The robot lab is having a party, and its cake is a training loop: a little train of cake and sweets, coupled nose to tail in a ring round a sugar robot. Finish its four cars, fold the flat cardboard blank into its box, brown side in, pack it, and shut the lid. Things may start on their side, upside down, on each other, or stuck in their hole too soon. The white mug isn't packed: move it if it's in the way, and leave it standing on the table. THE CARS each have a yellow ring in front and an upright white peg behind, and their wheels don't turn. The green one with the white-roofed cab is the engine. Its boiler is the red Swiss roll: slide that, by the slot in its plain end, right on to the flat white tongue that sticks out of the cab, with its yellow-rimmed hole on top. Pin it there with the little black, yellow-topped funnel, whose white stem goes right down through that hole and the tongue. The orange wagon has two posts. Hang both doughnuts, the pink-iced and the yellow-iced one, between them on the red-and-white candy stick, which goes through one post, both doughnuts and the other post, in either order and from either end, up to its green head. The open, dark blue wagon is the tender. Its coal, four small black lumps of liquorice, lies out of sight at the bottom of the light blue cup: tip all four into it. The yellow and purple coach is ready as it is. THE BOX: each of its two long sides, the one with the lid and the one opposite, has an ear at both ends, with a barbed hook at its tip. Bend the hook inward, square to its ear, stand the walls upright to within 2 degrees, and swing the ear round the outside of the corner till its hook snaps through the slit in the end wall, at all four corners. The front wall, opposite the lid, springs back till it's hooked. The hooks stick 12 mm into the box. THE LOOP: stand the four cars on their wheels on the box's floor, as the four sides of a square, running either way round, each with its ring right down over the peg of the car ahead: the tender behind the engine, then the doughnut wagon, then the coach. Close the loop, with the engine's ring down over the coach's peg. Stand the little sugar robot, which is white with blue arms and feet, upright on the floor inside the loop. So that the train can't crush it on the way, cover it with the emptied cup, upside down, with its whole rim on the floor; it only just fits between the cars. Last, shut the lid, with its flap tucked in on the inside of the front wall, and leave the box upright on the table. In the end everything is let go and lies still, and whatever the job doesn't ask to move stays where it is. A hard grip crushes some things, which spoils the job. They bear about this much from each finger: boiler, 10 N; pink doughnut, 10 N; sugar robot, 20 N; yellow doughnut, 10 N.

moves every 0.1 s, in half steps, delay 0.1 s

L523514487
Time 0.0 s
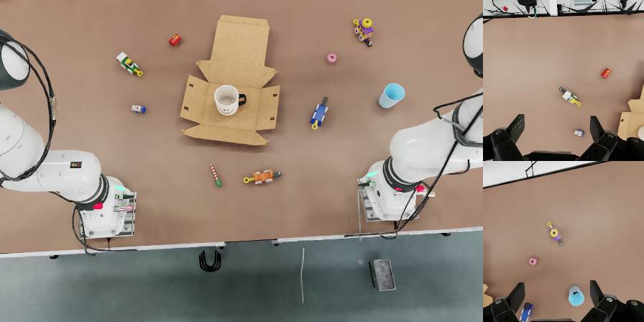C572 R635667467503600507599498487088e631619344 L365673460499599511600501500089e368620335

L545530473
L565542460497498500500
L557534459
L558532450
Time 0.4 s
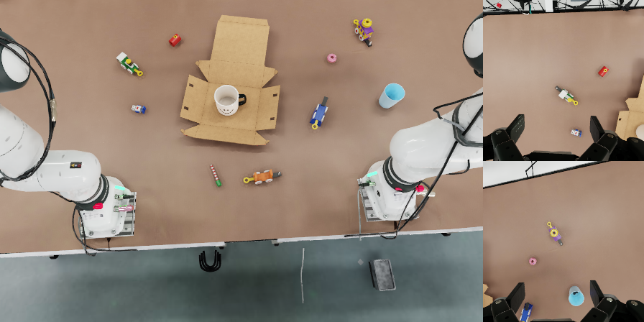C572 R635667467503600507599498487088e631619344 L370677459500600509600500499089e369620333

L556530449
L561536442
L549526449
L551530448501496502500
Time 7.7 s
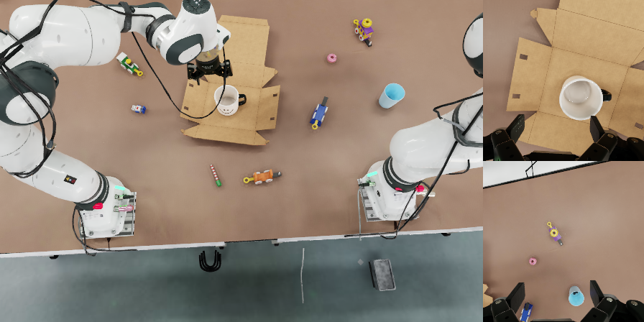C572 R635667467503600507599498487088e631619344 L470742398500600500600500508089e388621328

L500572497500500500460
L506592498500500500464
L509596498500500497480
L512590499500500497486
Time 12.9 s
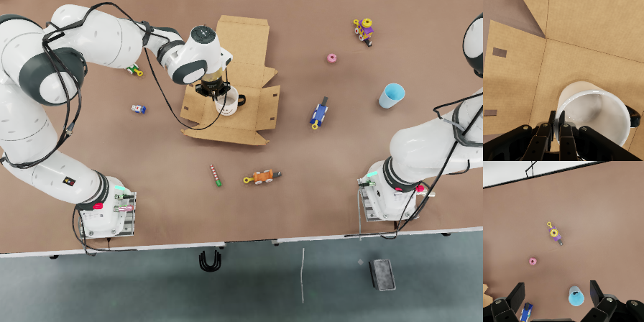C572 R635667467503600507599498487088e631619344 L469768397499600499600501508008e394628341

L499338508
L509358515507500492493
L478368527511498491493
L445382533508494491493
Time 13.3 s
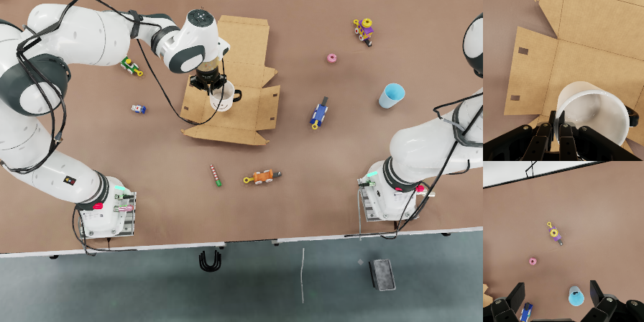C572 R635667467503600507599498487088e631619344 L466752396496600497600504508008e390623333

L423410537508492491493
L409430540508492491493
L411444539508492491493
L438456528508494491493
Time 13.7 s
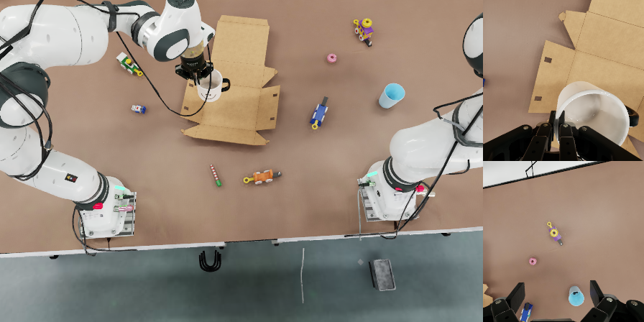C572 R635667467503600507599498487088e631619344 L454742400497600496599504512008e384619325

L441460528509494493493
L440460531509494493493
L431460536509494493493
L445460533509494493493
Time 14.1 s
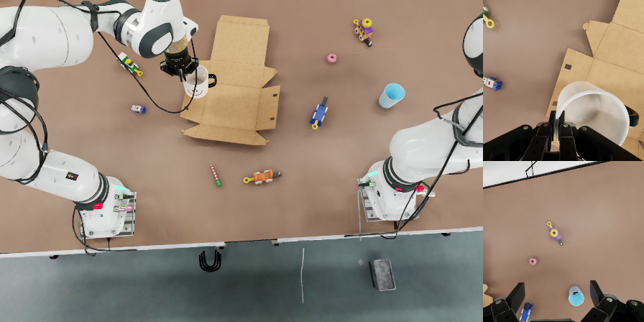C572 R635667467503600507599498487088e631619344 L442741403496600496599504515008e381617321

L440462534511494491493
L436462535511494491493
L427464536511494491493
L441464535511494491493
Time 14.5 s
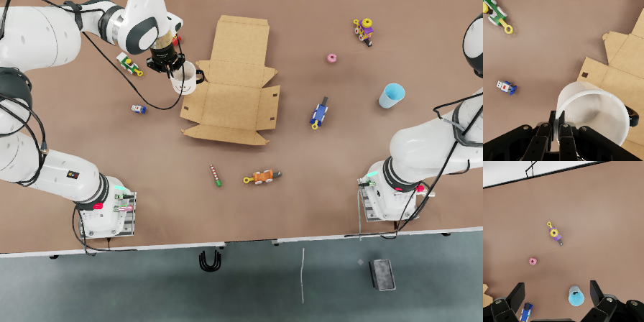C572 R635667467503600507599498487088e631619344 L430740406497600495598504519008e378616318

L439466535512494493493
L435466537512494493493
L428468541512494493493
L441468538512496493493
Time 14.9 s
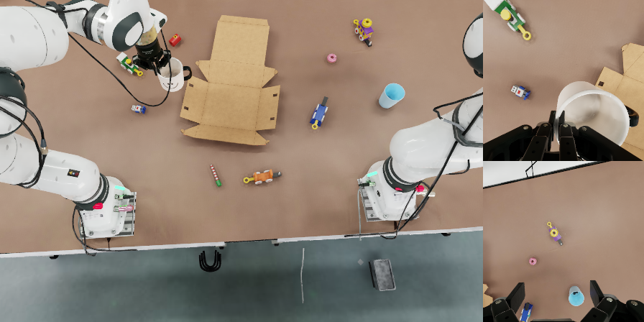C572 R635667467503600507599498487088e631619344 L419740409497600495597504522008e376616316

L438468541512494493493
L436470542512494493493
L427470544514494495493
L441470541514494495493
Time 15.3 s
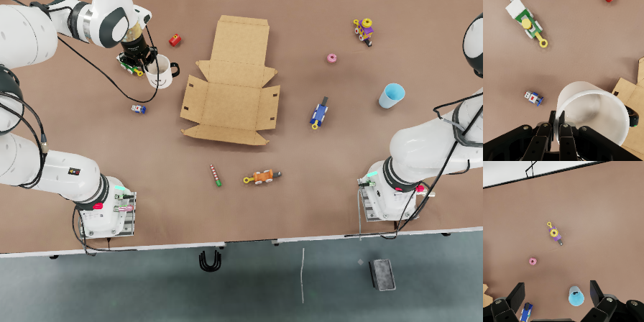C572 R635667467503600507599498487088e631619344 L409740411498600494597504525008e374615316

L436472542514494495493
L430472544515494496493
L421474548515494496493
L436474545515496496493
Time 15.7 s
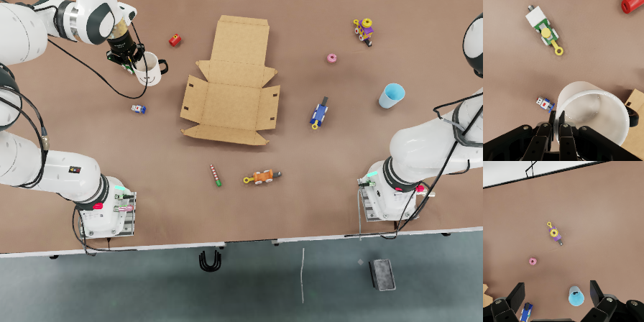C572 R635667467503600507599498487088e631619344 L396740414499600494595503530008e373615316

L430476547516496498493
L428478548516496498493
L419480553514496499493
L432480550514496499493
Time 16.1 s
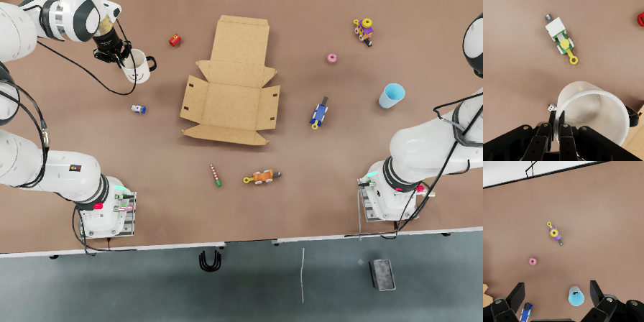C572 R635667467503600507599498487088e631619344 L385740416500600494594502533008e371615316

L428484554516496501493
L424486559514496502493
L413490565514496502493
L427490562512498503493
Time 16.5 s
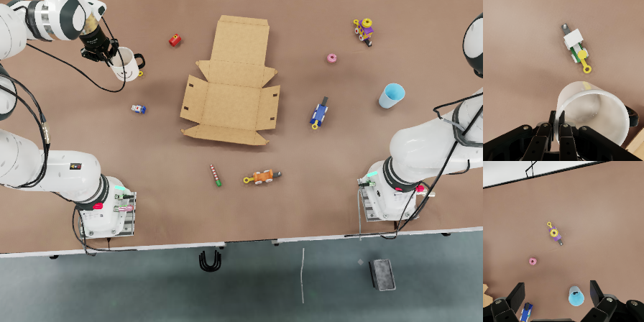C572 R635667467503600507599498487088e631619344 L374740418501600495593501536008e369615317

L420492567512496503493
L416492571512496503493
L406494575514496505493
L420492570514498505493
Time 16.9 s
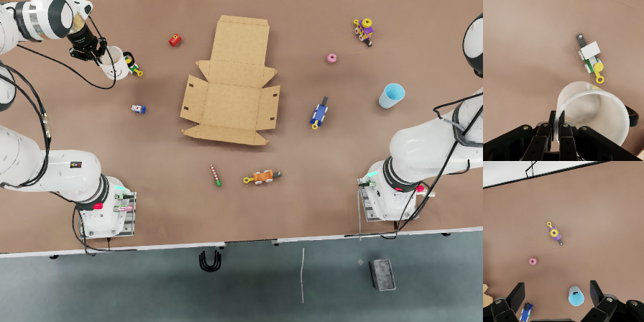C572 R635667467503600507599498487088e631619344 L363742421502600495592500540008e367616320

L417494569512498506493
L414496569512498506493
L404498572512496506493
L416496568512498506493
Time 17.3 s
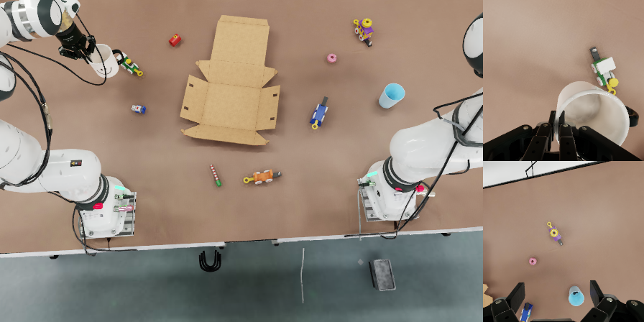C572 R635667467503600507599498487088e631619344 L354744423502600495591500542008e366617324

L413502567512496506493
L412506569511496504493
L404508572511496504493
L419504568511498504493
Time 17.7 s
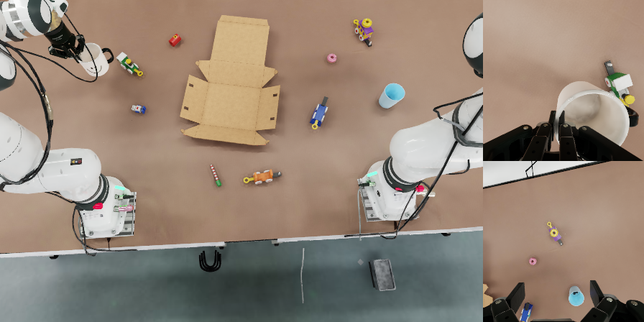C572 R635667467503600507599498487088e631619344 L342746427502600495589500545008e363619329

L422516568511496504493
L427528566511496504493
L430534567512496503493
L438530563512498503493
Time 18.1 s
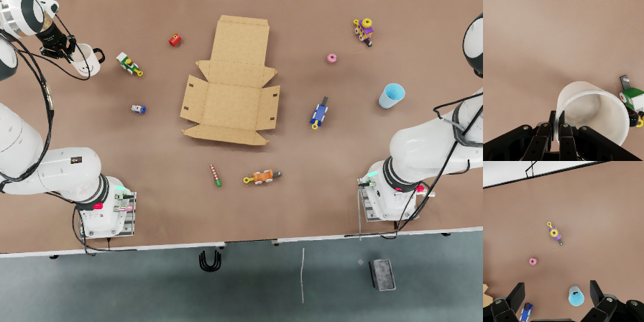C572 R635667467503600507599498487088e631619344 L330752430501600495588502548008e360622336

L453530560512498503493
L469524555512500503493
L479520552514500502493
L484514548514500502493
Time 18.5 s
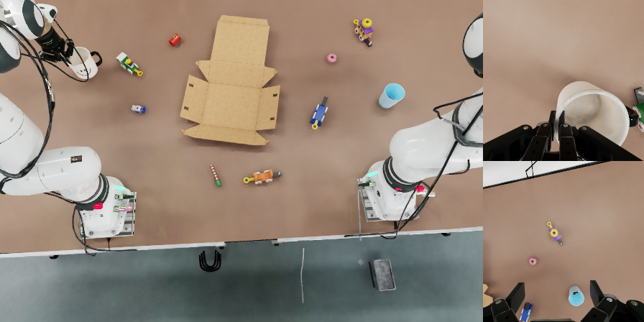C572 R635667467503600507599498487088e631619344 L325759431501600495587502549008e358625342

L484508548514500502493
L484502545512500503493
L483500543511502501493
L483500543511502501493
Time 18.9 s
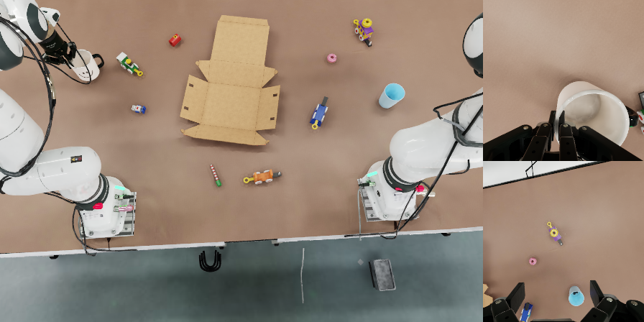C572 R635667467503600507599498487088e631619344 L324764432501600495587502549008e358627345

L483502546514500502493
L483498546514500502493
L484492545514500502493
L486488544512502503493
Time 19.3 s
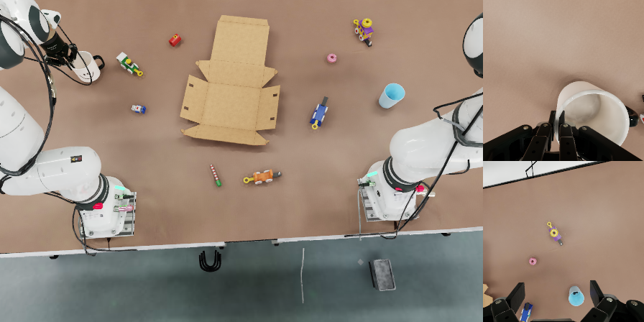C572 R635667467503600507599498487088e631619344 L324766432501600495587502549008e357628347

L487484545512502503493
L487482545512502503493
L487482545512502503493
L489484539511500501493
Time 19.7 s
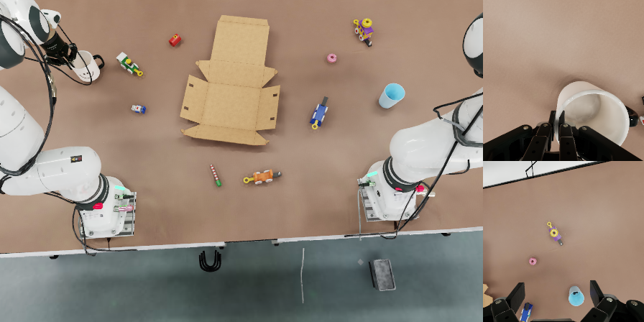C572 R635667467503600507599498487088e631619344 L323766434500600496587501549008e357628347

L494492525507500499493
L497498512
hold
hold
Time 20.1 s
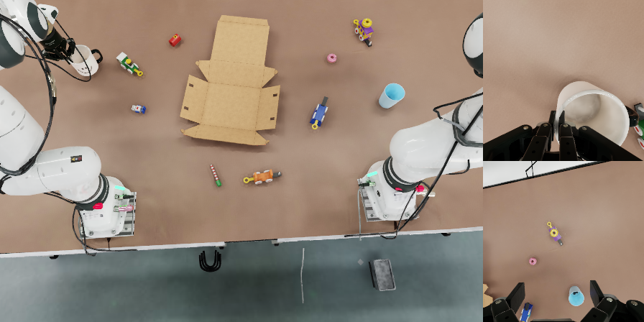C572 R635667467503600507599498487088e631619344 L322764438500600500587500549008e357628347

hold
hold
hold
hold
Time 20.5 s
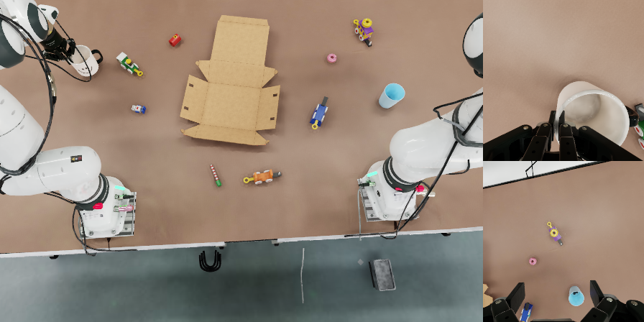C572 R635667467503600507599498487088e631619344 L322764438500600500587500549008e357628348

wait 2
L500504500505500496493
L501512502509500493493
L500518500508500494493
L499524493
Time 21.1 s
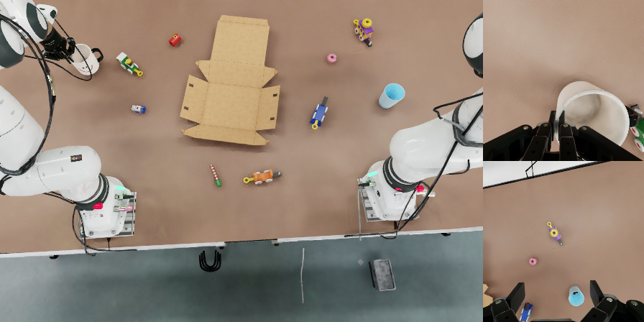C572 R635667467503600507599498487088e631619344 L322765439503600503587496549008e356628348

L501524489
L505524491
L507522492
L505520494
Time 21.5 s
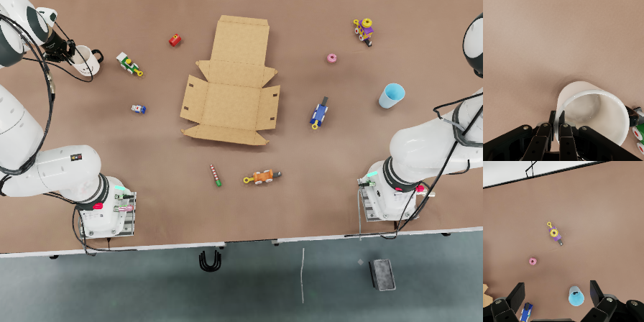C572 R635667467503600507599498487088e631619344 L322767439503600504587495549008e355629349

L504516492
L503510490
L503506490
L504504492
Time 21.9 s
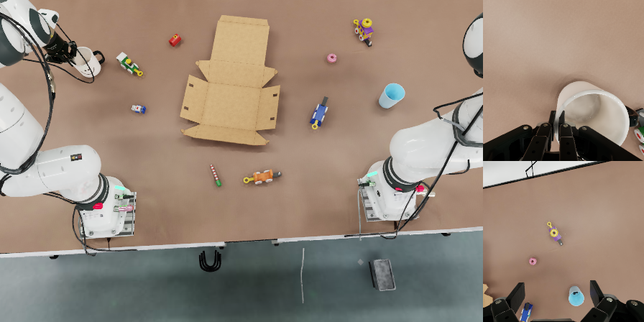C572 R635667467503600507599498487088e631619344 L322769439503600504587495549008e355630350

L504502492
L504502492
L504502492
L502502493
L501500494
L502498496
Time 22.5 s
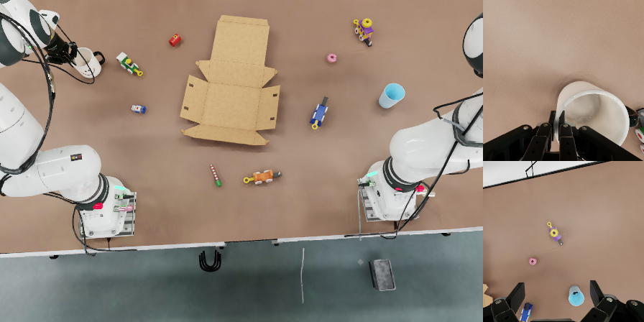C572 R635667467503600507599498487088e631619344 L322770439503600504587495549008e355630350

L502498496
L502498496
L502498496
L502498496
L502498496
L502498496
hold
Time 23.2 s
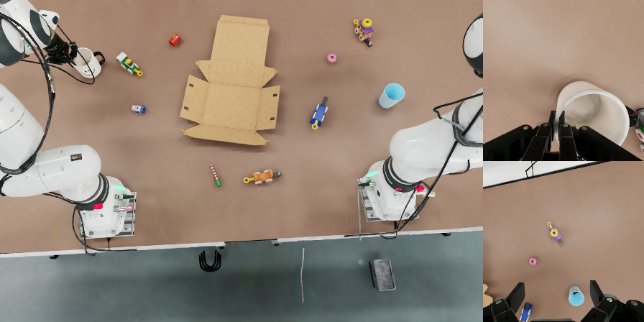C572 R635667467503600507599498487088e631619344 L322770438503600505587495549008e355630350

hold
L500498500500500500526
L500498500500500500526
L500498500500500500526
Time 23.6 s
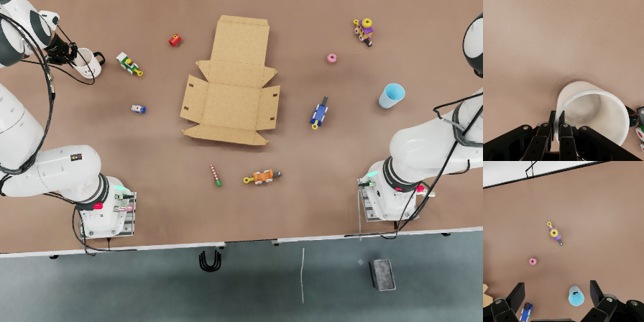C572 R635667467503600507599498487088e631619344 L322770438503600505587495549014e355630349

L500500500500500500513
L502504499
L500506497
L500506500
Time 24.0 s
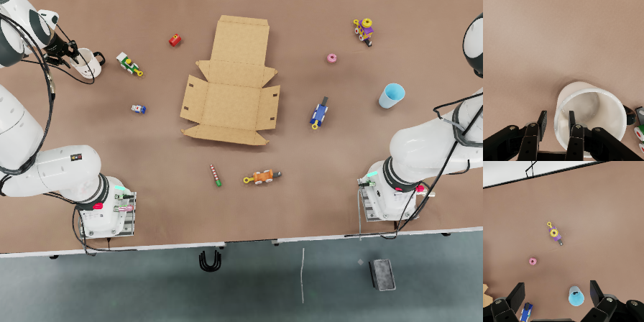C572 R635667467503600507599498487088e631619344 L322769438503600505587495549034e355629349

L500504500
L498504501
L500504503
L500504503
L498478501
L497454500
L497430500
L495410496
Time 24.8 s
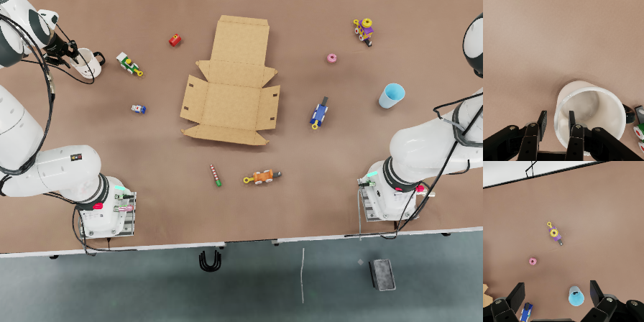C572 R635667467503600507599498487088e631619344 L323768438504600505587494549034e355629348

L493426498
L491450495
L491476495
L489494493
